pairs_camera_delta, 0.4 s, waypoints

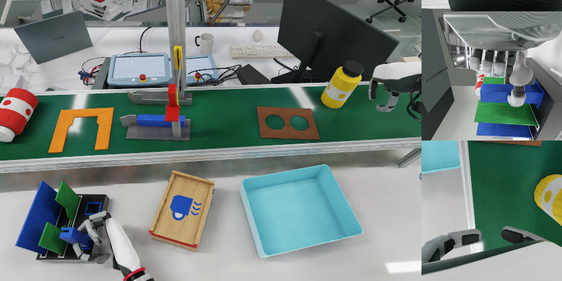R 486 -114 718, -5 56 83, -7 -83 55, 24, tips -26 99 206, -24 141 209, -33 93 138, -54 91 136, -77 93 132. L -361 268 674, -100 5 7, 0 -83 56, 25, tips 4 106 197, 7 150 198, 21 107 130, 41 110 127, 63 116 119. Camera 825, 5 -56 -83

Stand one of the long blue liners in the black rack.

R: position x=+0 y=+0 z=+0 rotation rx=-0.1 ry=-0.2 rz=+0.0 grip=+4 thumb thumb_x=+0 thumb_y=+1 thumb_z=+0 index index_x=+0 index_y=+0 index_z=+0 middle middle_x=+0 middle_y=+0 middle_z=+0 ring ring_x=+0 ring_y=+0 ring_z=+0 | L: position x=+0 y=+3 z=+5 rotation rx=+0.1 ry=-0.4 rz=+0.0 grip=-24 thumb thumb_x=+0 thumb_y=+0 thumb_z=+0 index index_x=+0 index_y=+0 index_z=+0 middle middle_x=+0 middle_y=+0 middle_z=+0 little little_x=+0 little_y=+0 little_z=+0
